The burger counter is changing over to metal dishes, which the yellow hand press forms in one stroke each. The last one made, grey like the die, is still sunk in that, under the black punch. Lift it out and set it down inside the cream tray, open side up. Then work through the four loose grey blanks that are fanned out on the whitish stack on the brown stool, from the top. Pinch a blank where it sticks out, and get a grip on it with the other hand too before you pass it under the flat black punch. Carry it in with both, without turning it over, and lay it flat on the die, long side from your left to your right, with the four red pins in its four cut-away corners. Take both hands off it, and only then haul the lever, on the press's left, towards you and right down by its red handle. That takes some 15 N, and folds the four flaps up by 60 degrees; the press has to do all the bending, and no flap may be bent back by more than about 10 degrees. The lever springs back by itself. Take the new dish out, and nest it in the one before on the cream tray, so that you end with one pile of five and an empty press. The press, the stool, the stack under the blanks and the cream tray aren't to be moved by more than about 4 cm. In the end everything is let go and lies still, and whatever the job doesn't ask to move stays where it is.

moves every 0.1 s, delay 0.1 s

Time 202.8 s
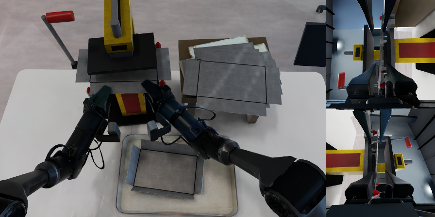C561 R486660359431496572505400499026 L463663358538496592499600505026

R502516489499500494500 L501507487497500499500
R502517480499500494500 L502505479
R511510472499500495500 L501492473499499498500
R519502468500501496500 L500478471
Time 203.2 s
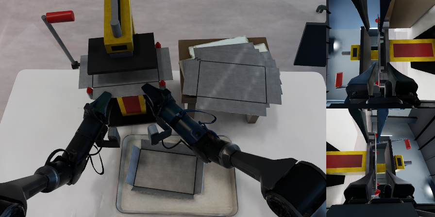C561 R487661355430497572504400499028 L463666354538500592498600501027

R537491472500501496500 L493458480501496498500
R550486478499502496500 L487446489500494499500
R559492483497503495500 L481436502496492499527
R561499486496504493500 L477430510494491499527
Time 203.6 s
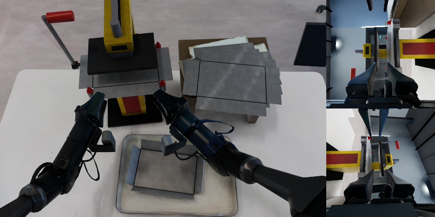C561 R495653346431493572507400497028 L461655348535497594499600503027

R564511487494506492500 L473431520490489499514
R566518488493509492500 L470435526487488498500
R570521488492512493500 L469440534484488498500
R573521488492514493500 L468444540483487498500
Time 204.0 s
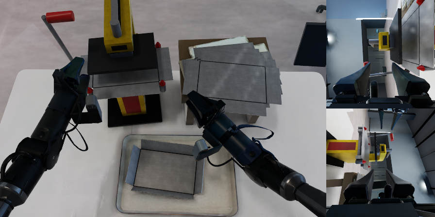C561 R518647340436493576506400497028 L453629356523506597497600495054

R576521488493516494500 L471459541483489497500
R576522487494518494500 L474471538484490497500
R570522488494519495500 L483485524489494498500
R565521489495519495500 L492494512493497498500
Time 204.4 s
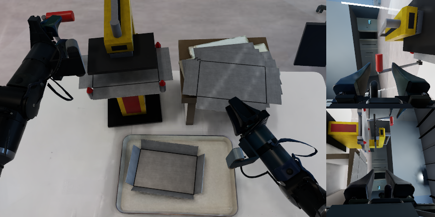C561 R543646335450495586505400497028 L444615370511521597499598479054

R549521493494515495500 L498498504496499498500
R535522495494511495500 L500498501
R519522498493506496500 L501497499
R511522500493504496500 L500497498
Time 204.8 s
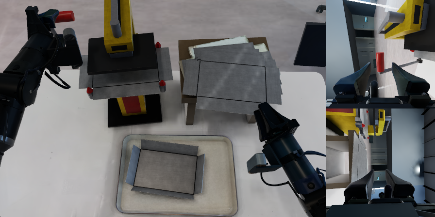C561 R557645332463494593504400495028 L442615373509526596500597474054

R506522501493503496500 L501497498
R505522501493502496500 L501497499
R505522501494502496500 L501497499
R505522501494502496500 L501497499
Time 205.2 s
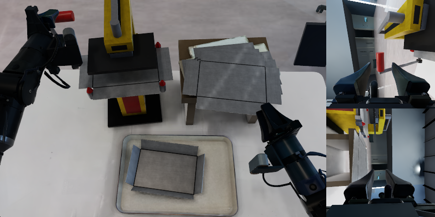C561 R558646332463495593504400496028 L442614373509526596500597474054

R503518501495502497500
R502513502496502498500
R501508502497501499500
R501504502
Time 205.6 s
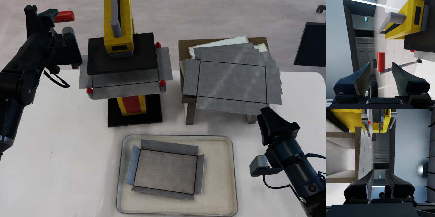C561 R559650331465500594501400500028 L442614373509526596501596474054

hold
hold
hold
hold
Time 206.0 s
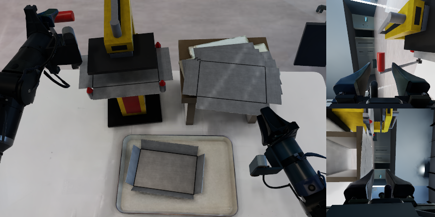C561 R559651332466501594500400501028 L442614373509526596501596474054

hold
L500501505
L500503510
L501506522
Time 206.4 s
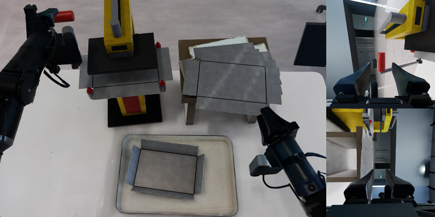C561 R559651332466501594501400501028 L442614373509526596501597474054

L502509531
L501507528501500500460
L500505521502500500460
L499501511502500500474
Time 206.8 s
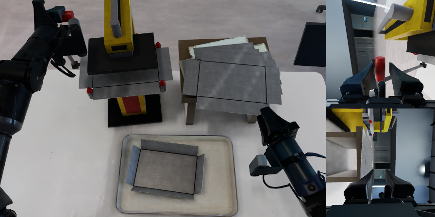C561 R559651332466501594501400501028 L443616381509527596502596473032

L499502506501500501490
L500504500498500501490
L501505494496500500490
L503513477490500499490
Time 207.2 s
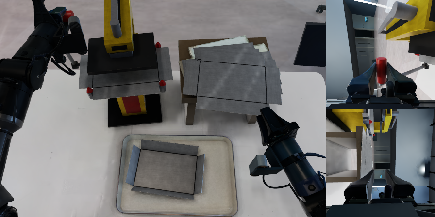C561 R559651332465501594501400501028 L443616382509526596502596474024

L504521460483500499490
L505534444476500498490
L506543435472500498490
L506553435470500498490
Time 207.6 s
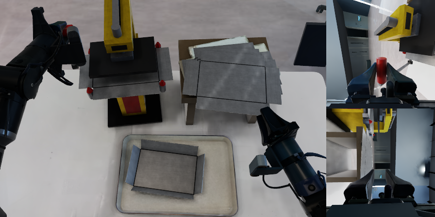C561 R559651332465501594501400501028 L444620370510540591504591460024

L506561436469499498490
L506570441468500498490
L505576444467500498490
L504583452466500498490
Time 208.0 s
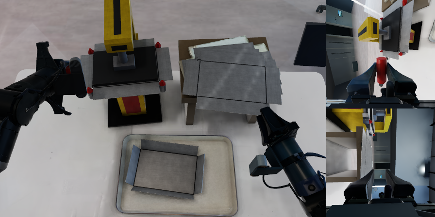C561 R559651332465501594501400501028 L446631353512559580506580440025

L505599446460500497490
L505611446455500497490
L504623447450499497490
L503618453453499498490
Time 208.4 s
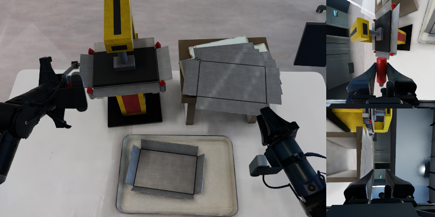C561 R559651332465501594501400501028 L447638346515564575507575434024

L503622456453499499490
L502619461457499500490
L501620463458499501490
L501619465459498501490
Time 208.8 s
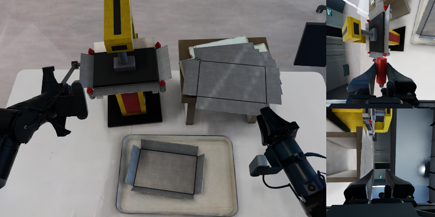C561 R559651332465501594501400501028 L447644342517569570508570429024

L500612470462498501490
L500607474464498501490
L500500500500500500490
L500500500500500500490
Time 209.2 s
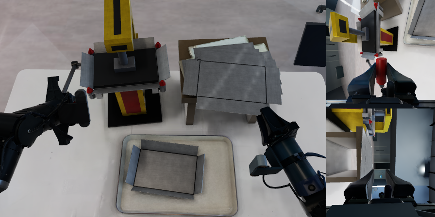C561 R559651332465501594501400501028 L447650339518574565508565424024

L500511500497500500490
L500515501495500500490
L500514501496500500490
L500516499494500501490
L500518497493500501490
L499525491490500502490
L498532486486500503490
L496541480482499504490
L495549475478499505490
L494557468474499506490
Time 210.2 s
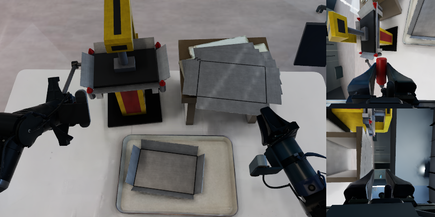C561 R559651332465501594501400501028 L447650339518575564508564424024

L493565462470499507490
L492571456466499508490
L492570457466499508490
L492569457467499507490
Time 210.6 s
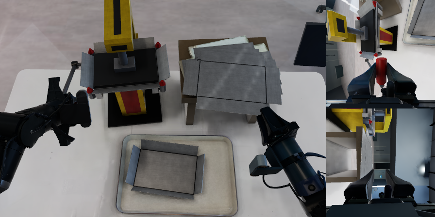C561 R559651332465501594501400501028 L447650339516575564507564424024

L492567458468499507490
L492566459468500506490
L492565459469500506490
L492565459469500506490
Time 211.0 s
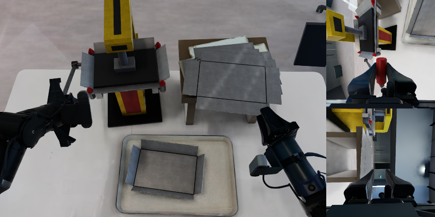C561 R559651332465501594501400501028 L447651339515576563507563423024

L492565459469500506490
L491565459469500506490
L491565459469500507490
L492565459469500507490
L492565459469500506490
L492565459469500506490
L492565459469500506490
L500500500500500500490
hold
L499508497496500501490
L499513497495500501490
L499513497495500501490
L499517494493500502505
L498521492491500502500
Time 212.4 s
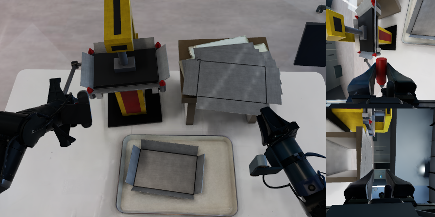C561 R559651332465501594501400501028 L447651339515576563507563423024

L496530485486500503500
L495540479482500504500
L493551470477500506500
L491562462471500507500
L489571454466499508500
L487582445461499509500
L486593437455499510500
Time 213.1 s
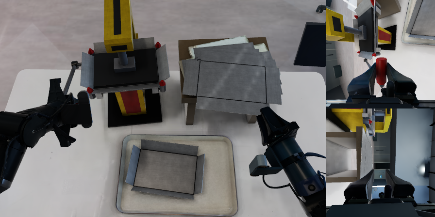C561 R559651332465501594501400501028 L447651338515576563507563422024

L483598432452500512500
L482589433454501512500
L481578432457502512500
L481565436461502511500
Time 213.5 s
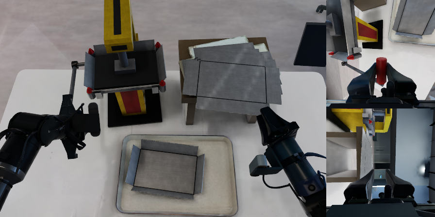C561 R559651332465501594501400501028 L448669333512589545508544411024

L481559438463503511500
L483557442464503510500
L484556446465503508500
L485556450466503507500
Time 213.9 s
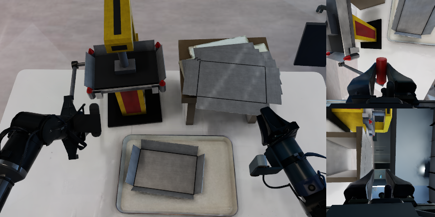C561 R559651332465501594501400501028 L448670333512589543508542410024

L486555454467503506500
L487555457468503506500
L489554461470503505500
L489554464471503505500
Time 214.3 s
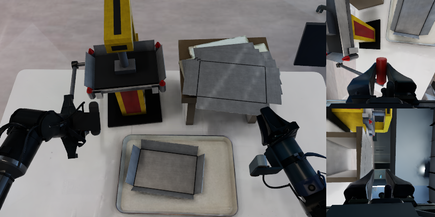C561 R559651332465501594501400501028 L448670333513591540509539408024

L490554466472503505500
L490553466473503505500
L490553466474503506500
L490553466475503506500
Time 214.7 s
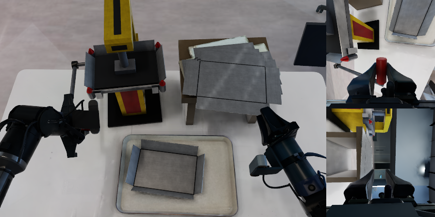C561 R559651332465501594501400501028 L448670333514592537509536407024

L490553466475503506500
L489553466475503506500
L489553466475503506500
L490553466475502506500
L490553466475503506500
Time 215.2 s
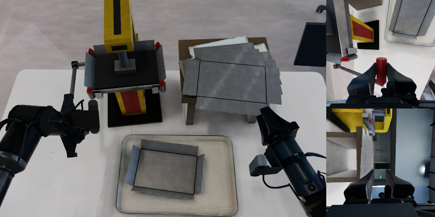C561 R559651332465501594501400501028 L448670333514592537509536407024

L490547469479503506500
L490542473482503506500
L490542473482503506540
L490542473482503506540
L501527479486503506528
L512504487494503504507
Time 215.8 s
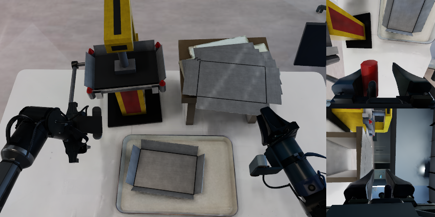C561 R559651332465501594501400501028 L446680330511596525508524403060

L527489497500502504500
L541480502503503503500
L543480506504504502460
L538484508504505501460
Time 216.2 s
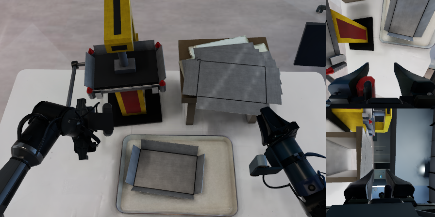C561 R559651332465501594501400501028 L453676333508595530509529405058

L500500500500500500500
L500500500500500500519
L495505496498500500525
L498502496499501500513
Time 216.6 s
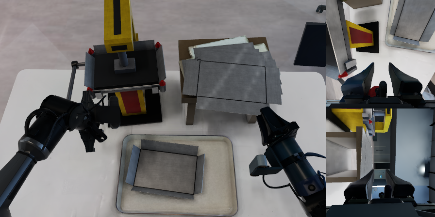C561 R559651332465501594501400501028 L456674336508594534508533406043

L499501497500501501515
L501500498500501501514
L513493501502501501507
L524485505504500501500
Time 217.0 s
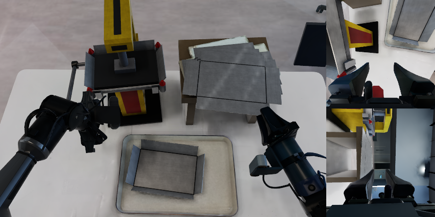C561 R559651332465501594501400501028 L457674336508594533509532406064

L535476511507501501460
L538473516509501502460
L530474521511502500474
L520474526514503497493
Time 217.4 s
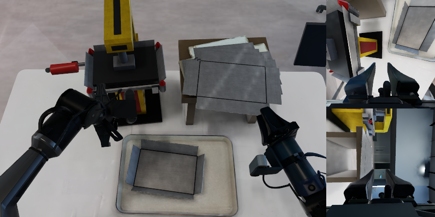C561 R559651332465501594501400501028 L468667339509591540509539408027

L510474532516505495500
L506473537519507494500
L502478532516506496500
L502483524513505497500
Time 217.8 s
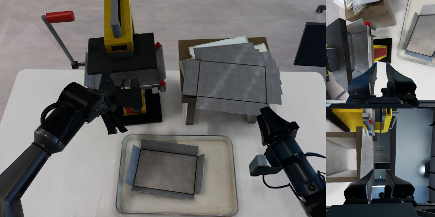C561 R559651332465501594501400501028 L472660348516584552508552415024

L502489514508503498500
L502493508505502499500
L501495505503502499500
L501496504
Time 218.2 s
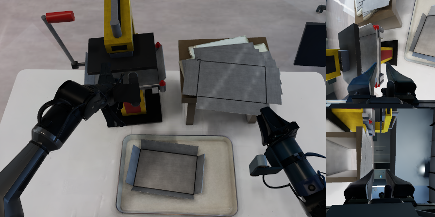C561 R559651332465501594501400501028 L473658352519580557507557418024

L501496504
L501496503
L501496503
L500497502
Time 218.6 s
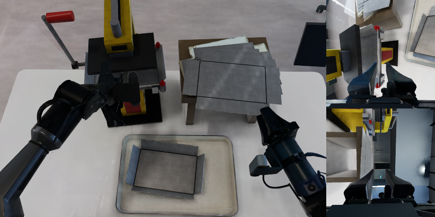C561 R559651332465501594501400501028 L473657353520579558506558419024

L500498501
hold
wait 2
L501503504498500500500
L502506509496500499500
